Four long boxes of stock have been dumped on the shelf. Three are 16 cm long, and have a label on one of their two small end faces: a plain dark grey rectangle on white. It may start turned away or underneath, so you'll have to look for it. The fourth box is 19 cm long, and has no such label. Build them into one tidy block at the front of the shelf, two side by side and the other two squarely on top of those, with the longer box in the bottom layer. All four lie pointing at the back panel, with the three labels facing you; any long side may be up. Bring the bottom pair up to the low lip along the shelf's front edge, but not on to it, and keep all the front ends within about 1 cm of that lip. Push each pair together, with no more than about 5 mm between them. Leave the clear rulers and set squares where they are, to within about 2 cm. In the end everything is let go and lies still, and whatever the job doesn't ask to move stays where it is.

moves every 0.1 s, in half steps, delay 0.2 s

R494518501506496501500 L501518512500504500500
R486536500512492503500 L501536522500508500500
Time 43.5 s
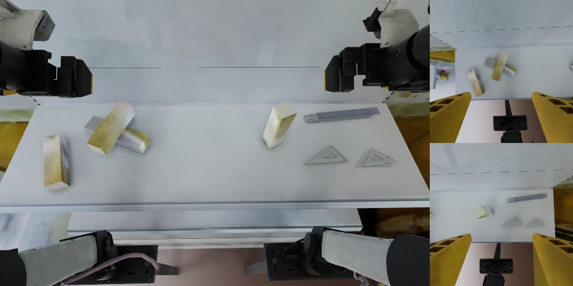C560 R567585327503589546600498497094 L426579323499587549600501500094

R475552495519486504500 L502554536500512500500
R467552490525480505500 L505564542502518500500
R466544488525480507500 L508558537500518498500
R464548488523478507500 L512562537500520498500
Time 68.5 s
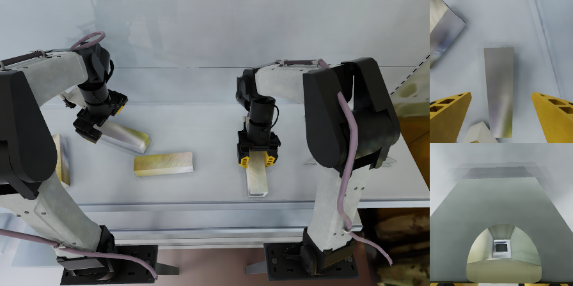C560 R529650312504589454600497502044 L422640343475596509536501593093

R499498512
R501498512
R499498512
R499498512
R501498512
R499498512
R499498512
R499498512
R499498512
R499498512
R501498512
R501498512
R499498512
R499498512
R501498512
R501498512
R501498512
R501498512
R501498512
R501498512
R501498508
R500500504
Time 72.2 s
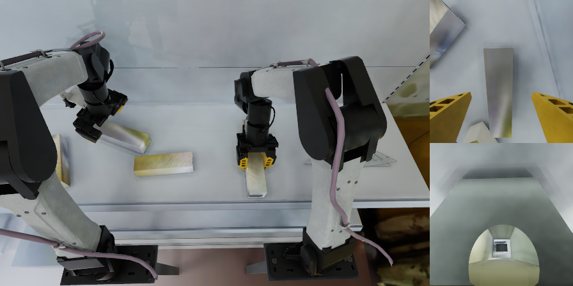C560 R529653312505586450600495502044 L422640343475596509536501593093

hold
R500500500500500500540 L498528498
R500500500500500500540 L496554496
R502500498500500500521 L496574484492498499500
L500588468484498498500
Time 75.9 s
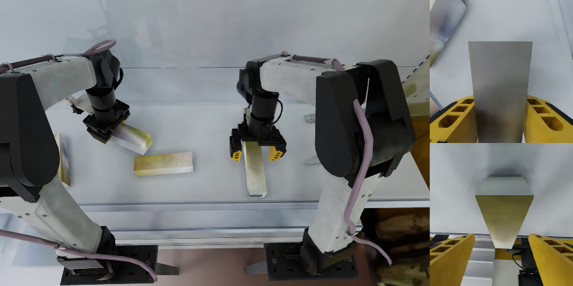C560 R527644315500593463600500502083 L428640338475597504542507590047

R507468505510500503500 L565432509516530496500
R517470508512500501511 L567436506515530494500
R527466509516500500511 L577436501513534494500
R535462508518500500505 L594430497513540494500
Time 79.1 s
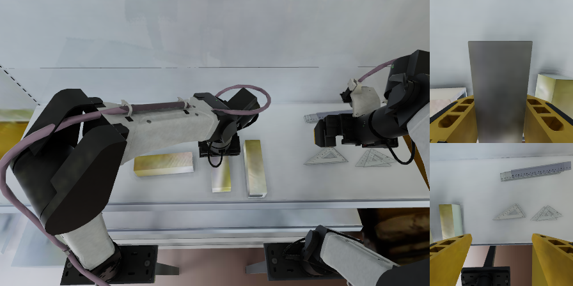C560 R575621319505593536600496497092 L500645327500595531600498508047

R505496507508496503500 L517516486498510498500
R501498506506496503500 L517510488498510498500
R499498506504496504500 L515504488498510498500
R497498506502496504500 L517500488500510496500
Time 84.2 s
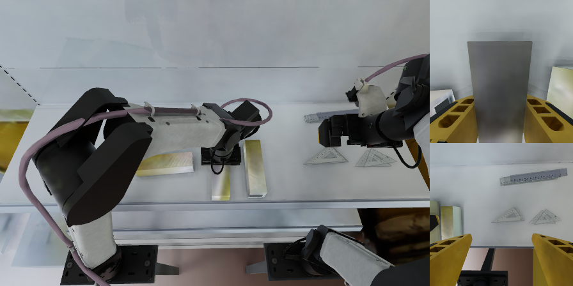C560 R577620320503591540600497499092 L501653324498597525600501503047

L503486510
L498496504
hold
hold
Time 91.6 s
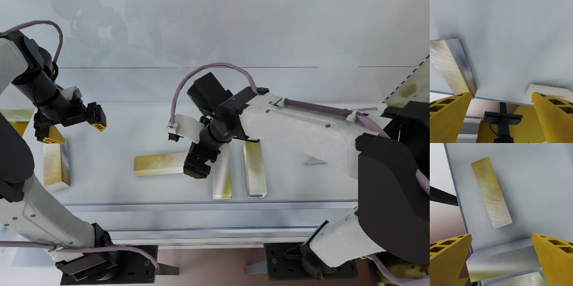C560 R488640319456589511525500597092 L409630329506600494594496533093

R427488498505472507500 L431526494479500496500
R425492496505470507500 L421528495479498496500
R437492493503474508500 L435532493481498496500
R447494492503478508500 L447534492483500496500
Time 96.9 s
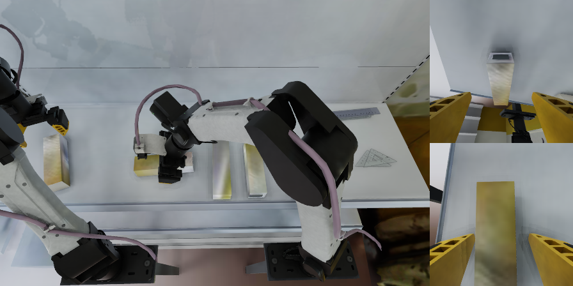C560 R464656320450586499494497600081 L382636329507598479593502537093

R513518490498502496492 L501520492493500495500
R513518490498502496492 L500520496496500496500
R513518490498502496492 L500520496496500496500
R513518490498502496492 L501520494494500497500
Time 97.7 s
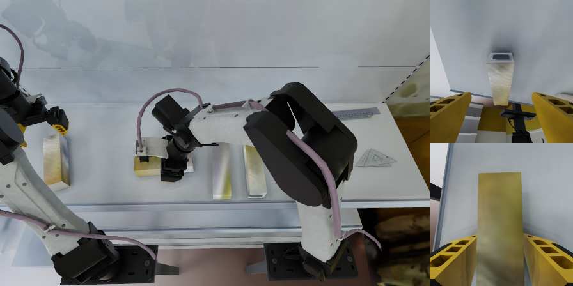C560 R466658319450587499493498600058 L382636329507598479593502537093

R502500502500502500492 L501520494496500496500
R502500502500502500492 L501520494493500495500
R502500502500502500492 L501520492493500495500
R502500502500500500492 L499520494496498496500
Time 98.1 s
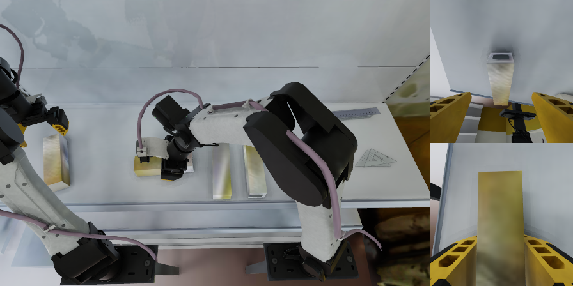C560 R466658319450587499493498600046 L382636329507598479593502537093

R502500500500500500492 L500520496496500496500
R502500500500500500495 L501520494493500495500
R502500500500502500495 L501520492493500495500
R504482500500502500506 L499520494496500496500
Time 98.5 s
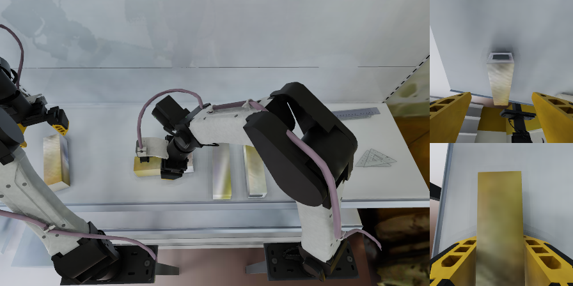C560 R466658319450587499493498600044 L382636329507598479593502537093

R504464500 L500520496496500496500
R508442501500508498500 L501520494493498495500
R509420505500514498500 L501520492493500495500
R512414513504526500500 L500520496496500496500
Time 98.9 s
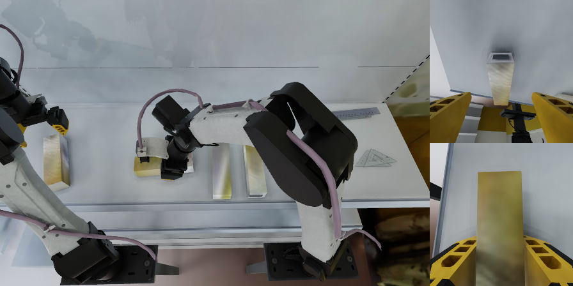C560 R467658318452587498494499600044 L382636329507598479593502537093

R511410523508536501500 L500520496496500496500
R519418522508546499500 L499520494496500496500
R530434517506552495500 L501520494493498495500
R540450512503558494500 L501520492493500495500
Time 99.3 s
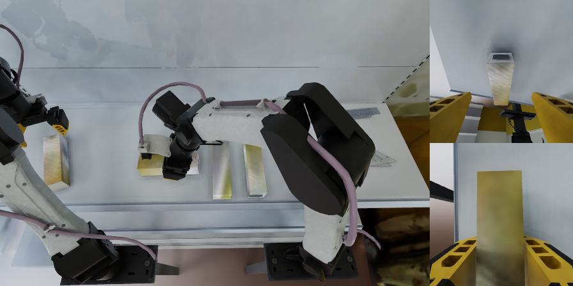C560 R471652316456590499504503600044 L382636329507598479593502537093

R547460509501560492500 L499520494496500496500
R549460508503562492500 L500520496496500496500
R548458511505562493500 L501520494493500495500
R548458511508562497500 L501520492493500495500
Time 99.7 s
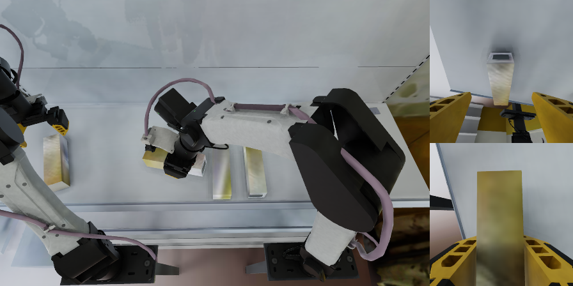C560 R476648316462592509530503596044 L382636329507598479593502537093

R548460513508564499500 L499520494496500496500
R550460512508564499500 L500520496496498496500
R550458512510564501500 L501520494493500495500
R552460512512564503500 L501520492493500495500
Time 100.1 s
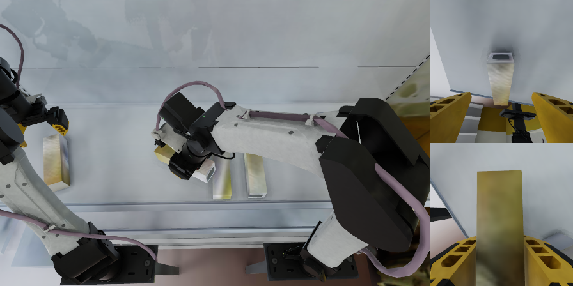C560 R483646315470594518555501584044 L382636329507598479593502537093

R552460512512564503500 L500520496496498496500
R552460514513564505500 L500520496496498496500
R552460514515566506500 L499520494496500496500
R552462514517566508500 L501520494493500495500
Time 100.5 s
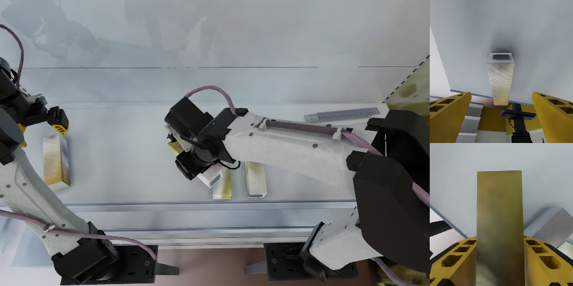C560 R489643314478594528576499565044 L382636329507598479593502537093

R554462512517564508500 L501518492493498495500
R554462514519564510500 L499520494496500496500
R556460514521564512500 L500520496496500496500
R554466514521562512500 L501520494493498495500
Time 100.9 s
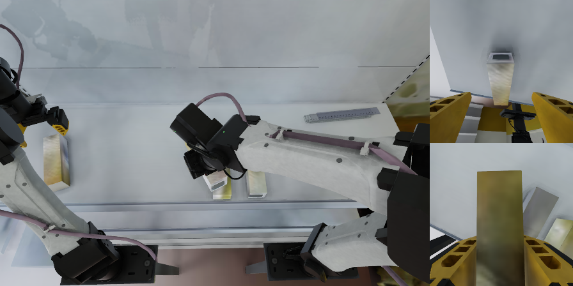C560 R495642313485592536591498541044 L382636329507598479593502537093

R554470514522560514500 L501520492493498495500
R544482515519550510500 L500520496496500496500
R534488514519540510500 L500520496496500496500
R524490517517530508500 L499520494496500496500
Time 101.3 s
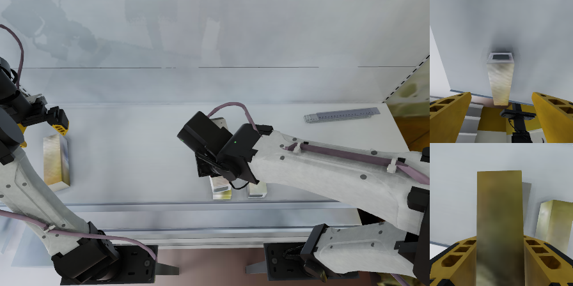C560 R501641313493590544599501515044 L382636329507598479593502537093

R520486514517522506500 L501520494493498495500
R514484517515516504500 L501520492493498495500
R512486515515512504500 L499520494496500496500
R510490515515510504500 L500520496496500496500
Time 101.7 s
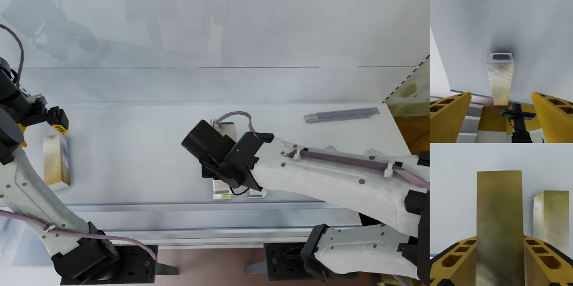C560 R504644313497588547600502503044 L382636329507598479593502537093

R512494513512508503500 L501520494493498495500
R510488513512508501500 L501520492493498495500
R510482513512508501500 L500520496496500496500
R508480515512506501500 L500520496496500496500
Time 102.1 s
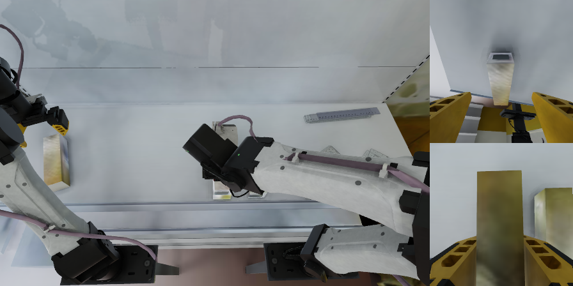C560 R504645313496588548600504501044 L382636329507598479593502537093

R508480515510506501500 L499520494496500496500
R508480513510506501500 L501520494493498495500
R508480513510506501500 L501518492493498495500
R508480513510506501500 L499520494496500496500
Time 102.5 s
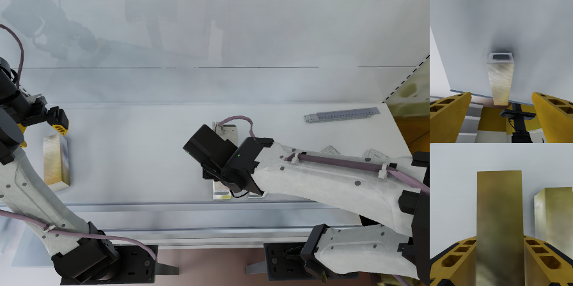C560 R504645313496587548600504501044 L382636329507598479593502537093

R508480513510506501500 L500520496496500496500
R508480513510506501500 L501520494493500495500
R508480513510506501500 L501518492493498495500
R505484511508504501500 L500520496496498496500
R503488508506502501500 L500520496496500496500
R503492506 L499520494496500496500
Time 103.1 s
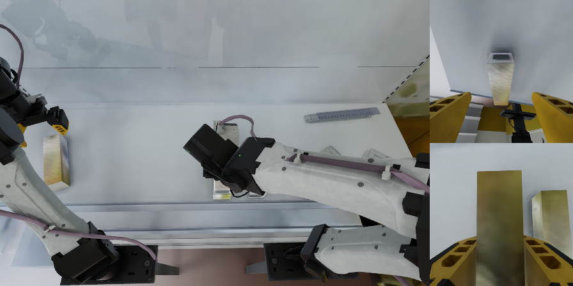C560 R505644315497586551600504499044 L382636329507598479593502537093

R502492504 L501520494493498495500
R502494504 L501520492493498495500
R502494504 L499520494496500496500
R502496504 L500520496496500496500
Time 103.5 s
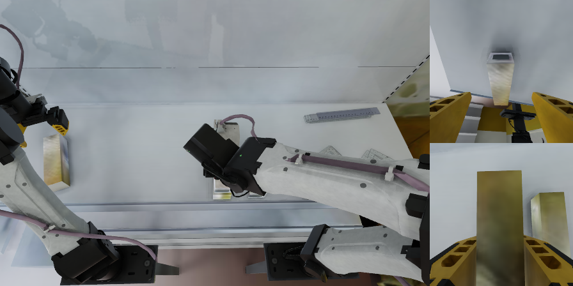C560 R505644315497586552600504499044 L382636329507598479593502537093

R502496504 L501520494493500495500
R502496504 L501518492493498495500
R502496504 L500520496496500496500
R502496504 L500520496496500496500
R502496502 L499520494496498496500
R502496502 L501520494493498495500
L501518492493500495500
L499520494496500496500
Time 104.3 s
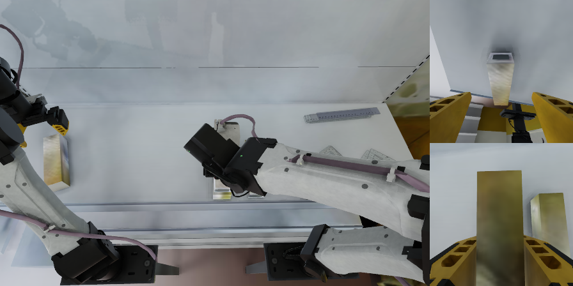C560 R505643315497585552600504499044 L382636329507598479593502537093

L500520496496500496500
R502506502498502498500 L501520494494500497500
R502512500496502496500 L501520492493498495500
R502518500493502495500 L501520494493500495500
R500522500491500493500 L499520494496500496500
R502528498491500491500 L500520496496500496500
R502528498491500491500 L499520494494498497500
R502528498491500491500 L501520492493498495500
R502526498491500493500 L499520494496498496500
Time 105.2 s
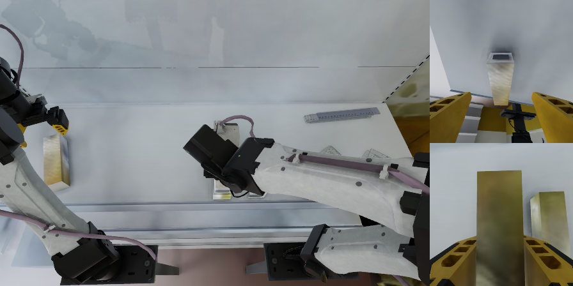C560 R505645315499586551600502499044 L382636329507598479593502537093

R502526498491500491500 L500520496496500496500
R502528498491500491500 L501520494493500495500
R502530498491500491500 L501520492493498495500
R502526498491500491500 L499520494496500496500
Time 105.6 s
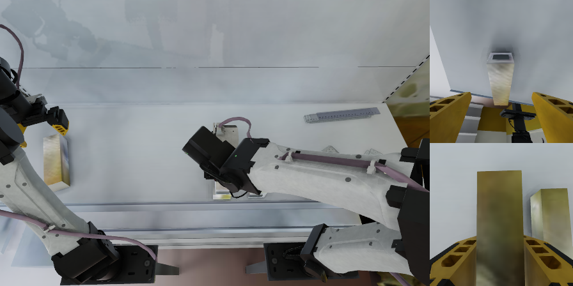C560 R506648314501587550600499499044 L382636329507598479593502537093

R500500500500500500500 L500520496496500496500
L501520494493500495500
L501520492493498495500
L500520496496498496500
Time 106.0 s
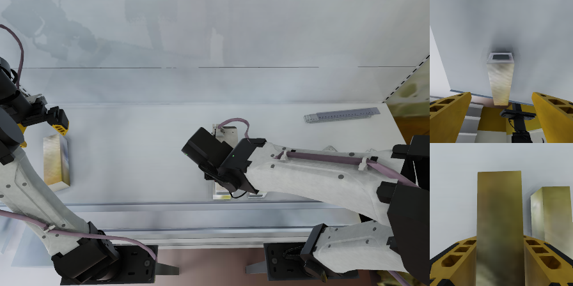C560 R506649314502587549600498499044 L382636329507598479593502537093

R500502500500500500540 L500548496
R500502500500500500540 L499578494496500496500
R502502498500500500521 L505594487491500493500
L512594479487500491500
L512580479489500491500
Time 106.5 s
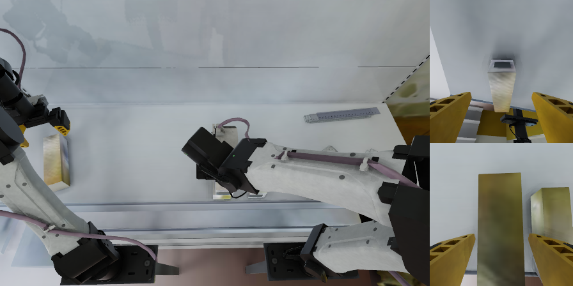C560 R506648315502587549600499499082 L381640330505598482593503537093

L512566479489500493500
R500504498 L510548481489500493495
L510538481489500493495
L510534483489500493492
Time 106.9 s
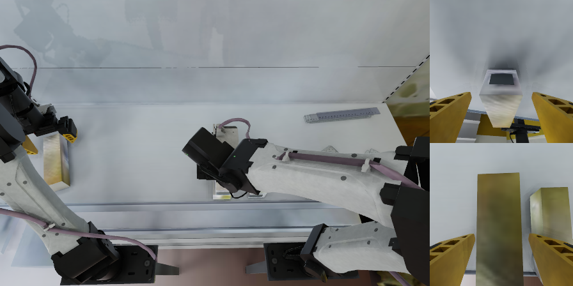C560 R506648315502587550600499499083 L381648330505598481593502537092

L508532483491500493492
L508532483491500493492
L508530483491500493492
L508530483491500493492
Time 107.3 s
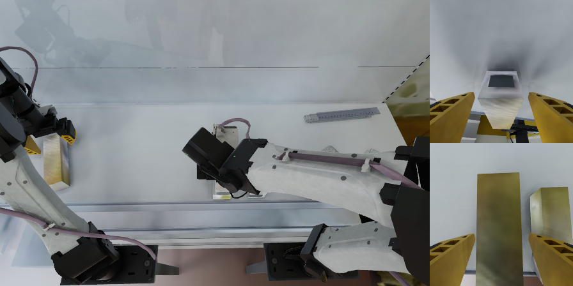C560 R506648315502587550600499499083 L381649330505598480593502537081

L508530483491500493492
L508530483491500493492
L508530483491500493492
L508526485491500495492
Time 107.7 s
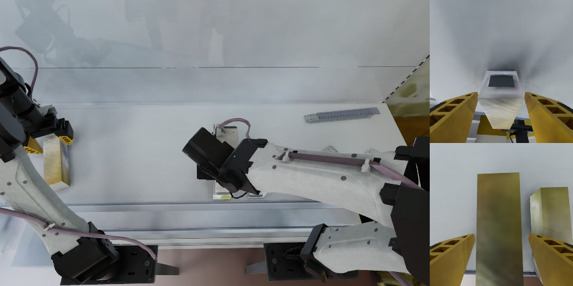C560 R506648315502587550600499499083 L381649330506598480593502537069

L505516489496500496492
L502506496498500498492
L500502498500500500492
L500502500500500500492
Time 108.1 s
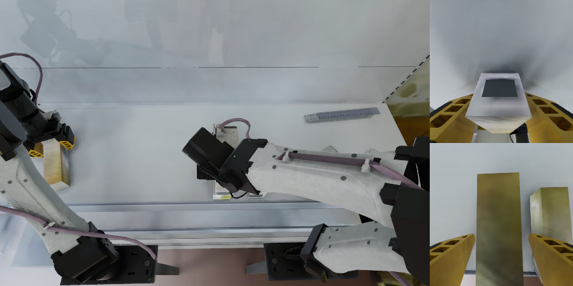C560 R506648315502587550600499498083 L382652328508597477593501537057

L500502498500500500492
L500502498500500500492
L500502498500500500492
L500502498500500500492
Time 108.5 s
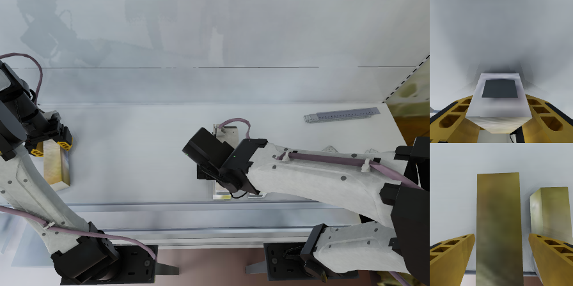C560 R506648315502587550600499498083 L382652328508597477593501537045

L500502498500500500495
L502502498500500500495
R498494500 L502482498500500500506
R498486502502500504500 L502464498
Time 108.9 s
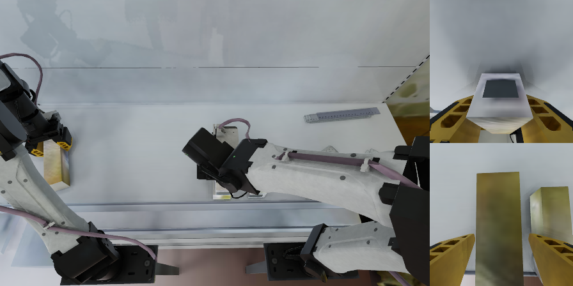C560 R506648314502587549600499498083 L382652328508597477593501537044

R496476502505500507500 L506444501502506502500
R496470502505500509500 L509428505504510502500
R494466503507500511500 L506420515511512507500
R496470502505500509500 L500428520513510509500
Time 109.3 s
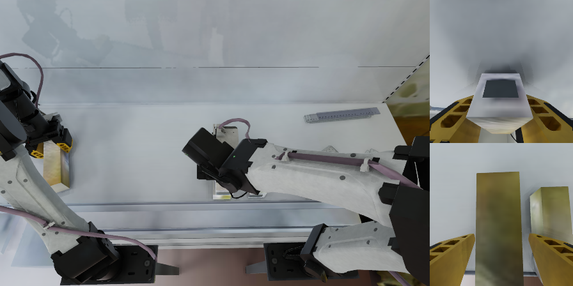C560 R506648315502587550600499498083 L384651326511596473593500536044

R496462502507500511500 L516418518515520510500
R494450503510498515500 L536410514515534508500
R494454503510498513500 L536418512515530508500
R496470500505498509500 L525440507511520505500
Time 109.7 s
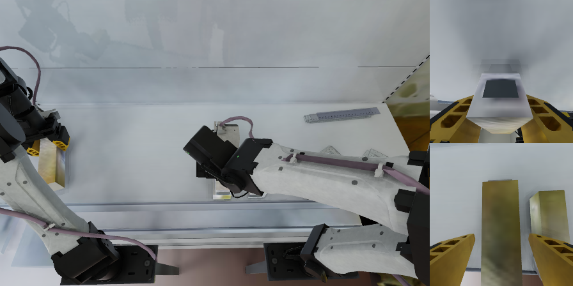C560 R505645315499585552600503498083 L385646326510596473595499531044

R500484498 L510464503506510503500
R500486498 L508474501502506504500
R500486500 L508474501502504504500
R500486500 L508474501502504504500
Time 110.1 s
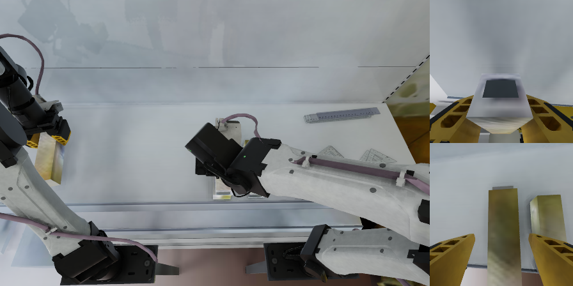C560 R505642316495584554600506499083 L387640327506597477597499522044

R500486500 L508474501502504504500
R500486500 L508474501504504504500
R500486500 L508474501504504504500
R502488500 L508474501504504504500
R502492500 L508472503504504504500
R502496500 L506472503504504504500
L506474503504502504500
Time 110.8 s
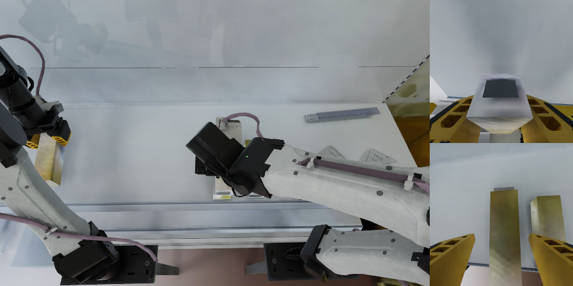C560 R504641315494584554600508499083 L388640327506597476598499522044

L507474505504502504500
L507474505504502504500
L507474505504502504500
L507474505505502506500
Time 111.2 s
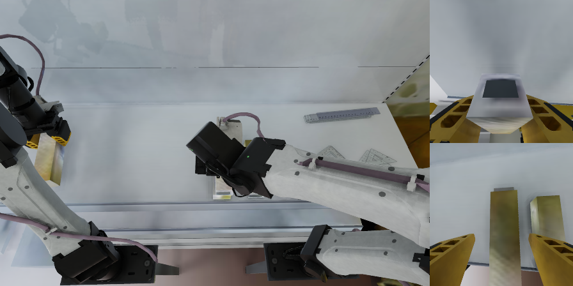C560 R504640315494584554600508499083 L388640326506597476598499522044

L505474506505502506500
L505478506504502504500
L502484504
L502484504
L502484504
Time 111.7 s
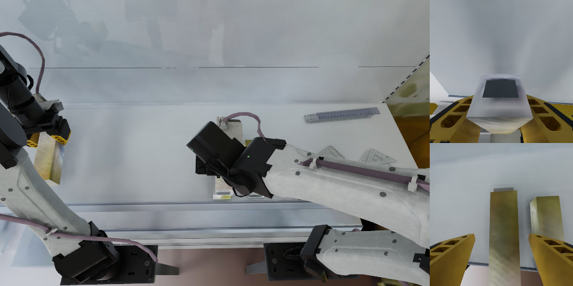C560 R505640315494584554600508499083 L388639327506597476598500521044

L502484504
L503486506
L503486506
R498482502505502506500 L526472501506518503500
R496462502507502509500 L550458496506534503500
R502450504509500511500 L568448496510548503500
R505444507509500511500 L570446498510554503500
R515446510507500509511 L568454494508556501500
R523450509505500507511 L568462492506556501500
